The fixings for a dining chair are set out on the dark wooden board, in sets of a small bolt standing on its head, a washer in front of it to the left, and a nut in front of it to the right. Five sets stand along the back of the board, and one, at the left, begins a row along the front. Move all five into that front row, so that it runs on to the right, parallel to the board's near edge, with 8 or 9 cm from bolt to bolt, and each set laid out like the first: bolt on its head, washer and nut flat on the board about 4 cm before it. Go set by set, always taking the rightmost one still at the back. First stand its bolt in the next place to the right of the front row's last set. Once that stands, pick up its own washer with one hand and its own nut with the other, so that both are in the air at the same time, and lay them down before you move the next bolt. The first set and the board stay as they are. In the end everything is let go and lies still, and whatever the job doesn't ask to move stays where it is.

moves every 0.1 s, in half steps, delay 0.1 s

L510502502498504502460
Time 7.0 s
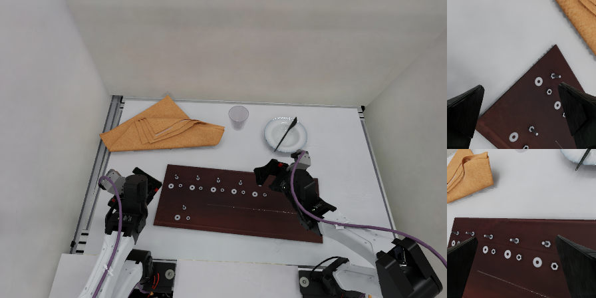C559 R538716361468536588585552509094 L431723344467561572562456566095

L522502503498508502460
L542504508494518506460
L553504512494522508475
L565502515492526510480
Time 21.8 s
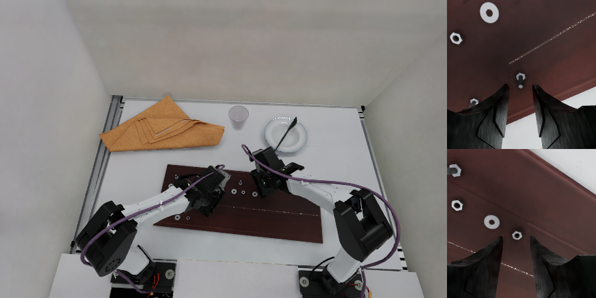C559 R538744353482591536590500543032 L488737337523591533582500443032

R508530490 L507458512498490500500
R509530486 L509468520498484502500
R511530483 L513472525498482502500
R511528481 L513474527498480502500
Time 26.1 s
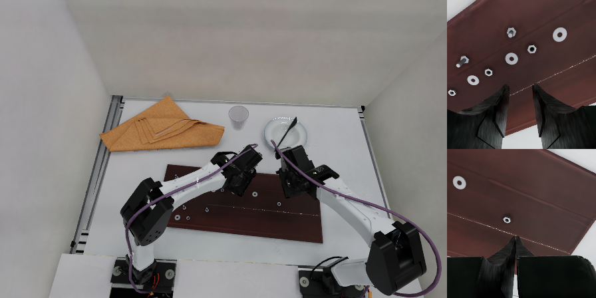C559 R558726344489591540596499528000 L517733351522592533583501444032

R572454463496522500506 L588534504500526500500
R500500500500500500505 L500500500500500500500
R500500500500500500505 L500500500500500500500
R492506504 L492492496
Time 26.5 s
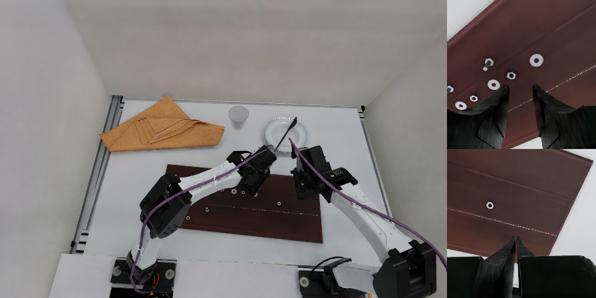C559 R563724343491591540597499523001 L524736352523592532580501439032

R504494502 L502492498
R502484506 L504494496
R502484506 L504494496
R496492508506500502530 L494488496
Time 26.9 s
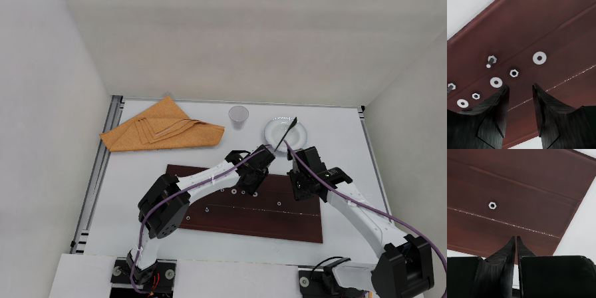C559 R563725342492592539597499523002 L524736353523592532580501440032

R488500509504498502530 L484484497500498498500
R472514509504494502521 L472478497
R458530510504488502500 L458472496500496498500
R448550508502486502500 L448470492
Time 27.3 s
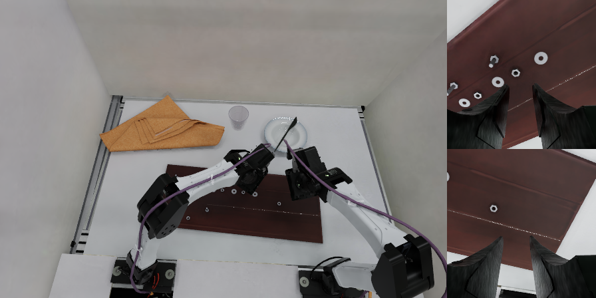C559 R561726343490591540597499525031 L522733354524591533581500441032

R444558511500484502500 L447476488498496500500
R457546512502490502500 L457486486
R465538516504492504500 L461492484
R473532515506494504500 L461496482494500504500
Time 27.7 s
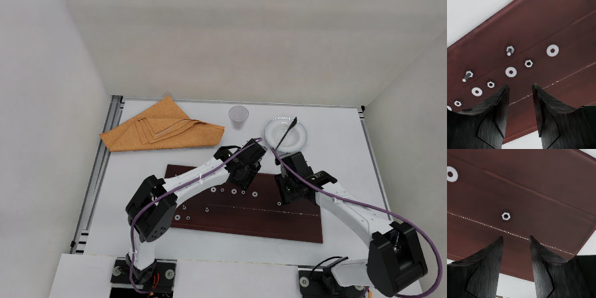C559 R555734343488592538595499532031 L517729355524590536583500444032

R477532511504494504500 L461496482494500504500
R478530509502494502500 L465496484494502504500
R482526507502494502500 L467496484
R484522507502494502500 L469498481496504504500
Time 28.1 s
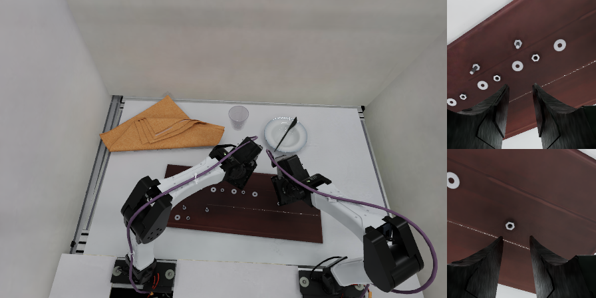C559 R553739344487591539594499533031 L514727355523590536584500446032

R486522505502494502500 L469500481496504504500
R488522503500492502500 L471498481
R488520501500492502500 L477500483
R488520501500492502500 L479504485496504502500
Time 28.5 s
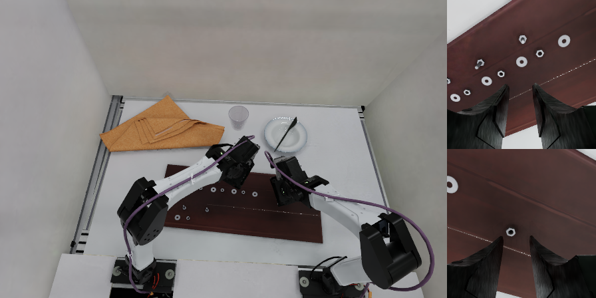C559 R553742344486591540594499534031 L511726355523590536584500446032

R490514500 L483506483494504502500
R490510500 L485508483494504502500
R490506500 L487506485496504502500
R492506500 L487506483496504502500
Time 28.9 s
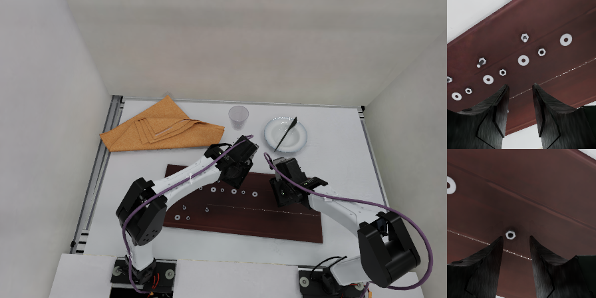C559 R553743345486590541594499535031 L511726355523591535584500446032

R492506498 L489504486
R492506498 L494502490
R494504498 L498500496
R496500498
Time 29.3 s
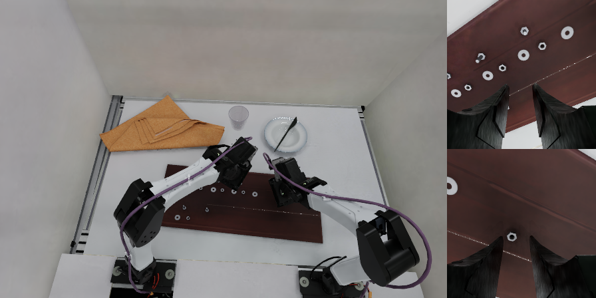C559 R552744345485590540593500536031 L509727353523591534583500445032

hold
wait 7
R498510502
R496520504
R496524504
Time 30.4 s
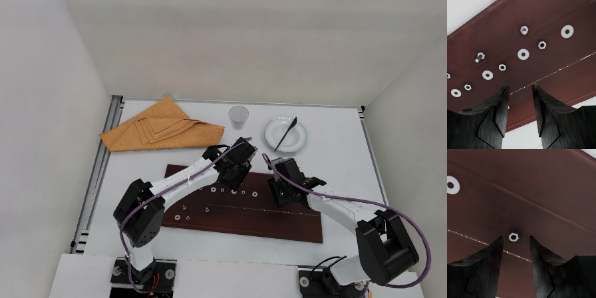C559 R552744345484590540593500537031 L509727353523591534583500445032

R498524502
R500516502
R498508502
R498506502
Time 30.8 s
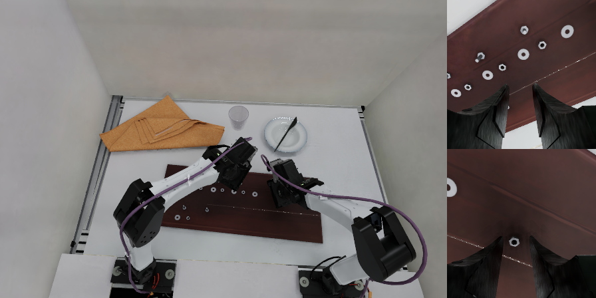C559 R551746345484590540593500537031 L509727353523591534583500445032

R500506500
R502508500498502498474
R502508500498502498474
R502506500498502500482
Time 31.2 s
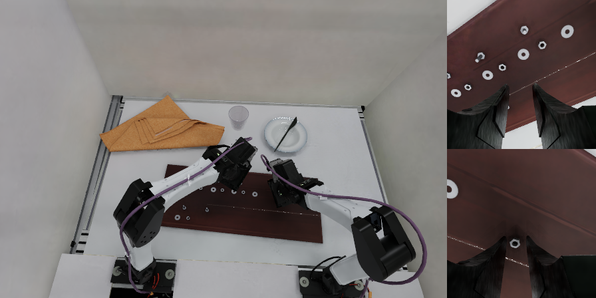C559 R551746345484590540593500537005 L509727353523591534583500445032

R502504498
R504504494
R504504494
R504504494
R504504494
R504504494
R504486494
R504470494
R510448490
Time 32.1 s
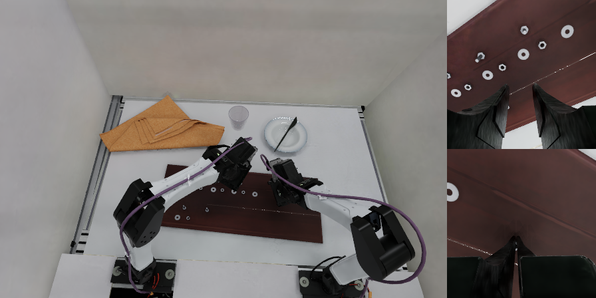C559 R551746345484590540593500537002 L509727353523591534583500445032

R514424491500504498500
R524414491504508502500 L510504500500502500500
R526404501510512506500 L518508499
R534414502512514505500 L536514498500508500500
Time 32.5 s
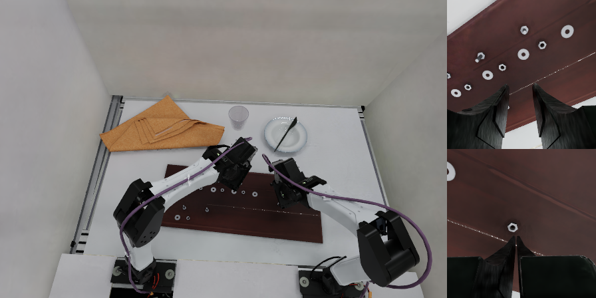C559 R554740341487592536594500535002 L509727353523591534583500445032

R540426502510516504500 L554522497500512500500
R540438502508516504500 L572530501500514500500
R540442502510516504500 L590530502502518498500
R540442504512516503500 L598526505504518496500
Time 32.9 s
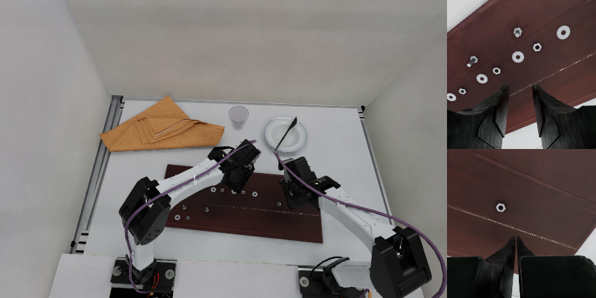C559 R561735338490593535596500528002 L514731351522593531581501441032

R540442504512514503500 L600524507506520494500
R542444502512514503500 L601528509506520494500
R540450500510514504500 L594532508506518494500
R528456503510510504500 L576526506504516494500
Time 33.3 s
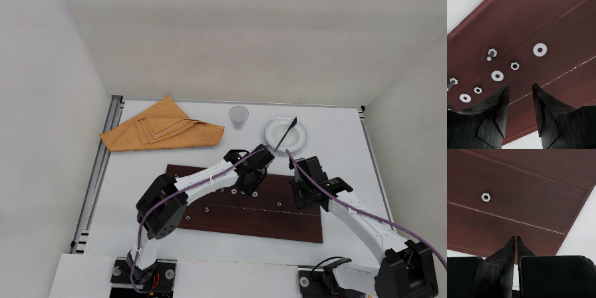C559 R567731336492593537598500521002 L525736351523593529577501436032

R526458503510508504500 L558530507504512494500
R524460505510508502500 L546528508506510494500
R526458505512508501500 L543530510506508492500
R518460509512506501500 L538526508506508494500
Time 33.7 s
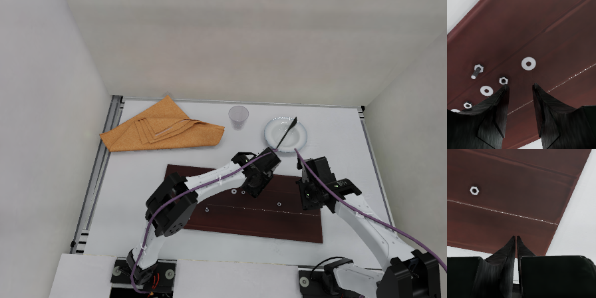C559 R571729334494593536599500516002 L528739352525593528575500434032

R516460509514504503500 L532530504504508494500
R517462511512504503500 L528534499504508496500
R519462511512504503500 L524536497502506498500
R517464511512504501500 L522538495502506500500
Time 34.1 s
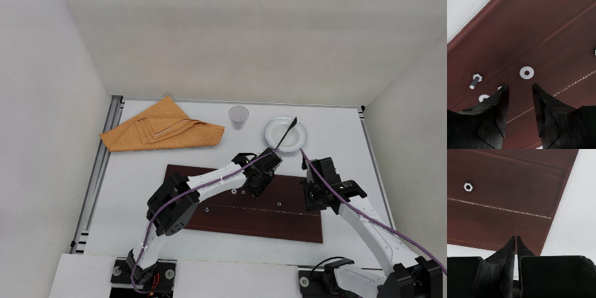C559 R573728333495593537599500512002 L530741353527592530575500434032

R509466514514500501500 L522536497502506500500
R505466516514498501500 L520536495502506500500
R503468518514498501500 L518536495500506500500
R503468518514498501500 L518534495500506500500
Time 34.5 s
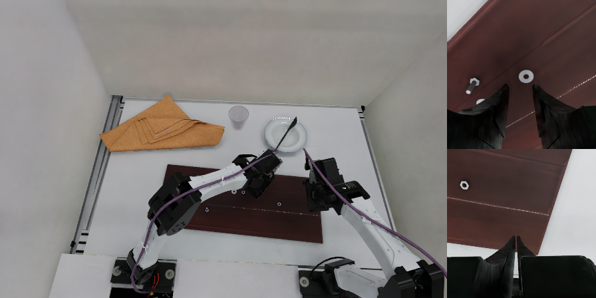C559 R574727332495593537599500511002 L530743353527592530575500434032

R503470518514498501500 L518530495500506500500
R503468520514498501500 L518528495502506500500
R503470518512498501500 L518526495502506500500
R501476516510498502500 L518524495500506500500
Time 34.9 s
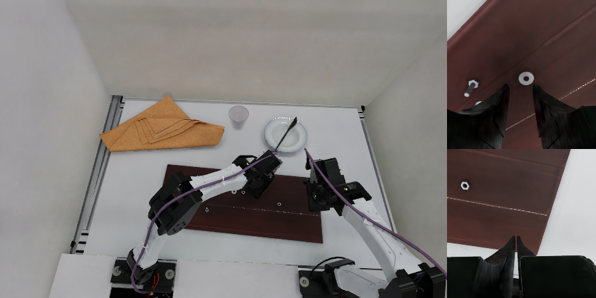C559 R574725334495592540599500512002 L531744353527592530575500434032

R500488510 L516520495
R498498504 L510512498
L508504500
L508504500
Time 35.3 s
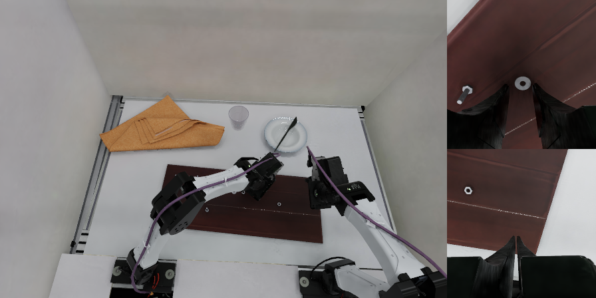C559 R575723335495591542599500512002 L531746352527592529574500432032

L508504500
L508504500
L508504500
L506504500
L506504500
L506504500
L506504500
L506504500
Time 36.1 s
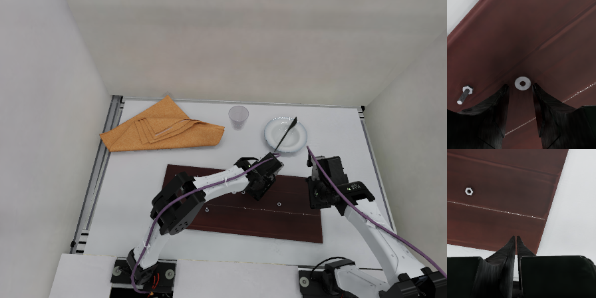C559 R574723335494590542599500513002 L532746352527592529573500432032

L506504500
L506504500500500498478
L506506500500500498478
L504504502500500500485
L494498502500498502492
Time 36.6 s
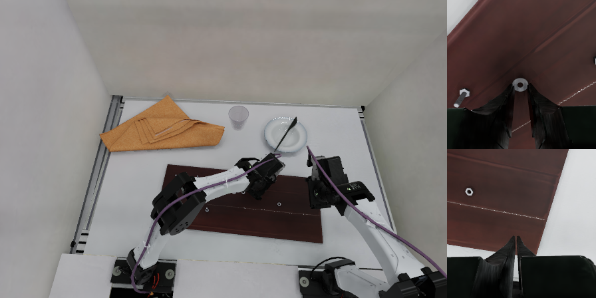C559 R574723335494590542599500513002 L533746352528591529573500431019

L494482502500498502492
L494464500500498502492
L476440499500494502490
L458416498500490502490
